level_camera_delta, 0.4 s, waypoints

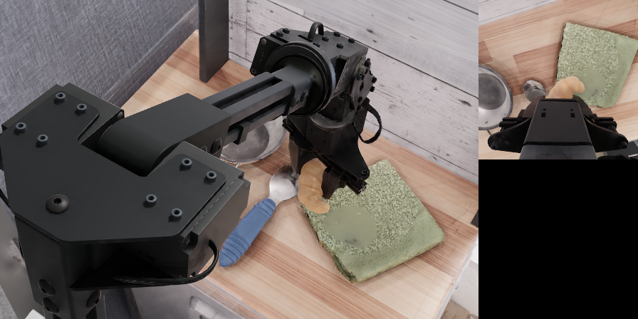R 76 537 341, 1 100 0, 64 -1 -76, 31. Camera 599, 0 83 55, 100 0 0

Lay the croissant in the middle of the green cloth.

R538514485501504500493
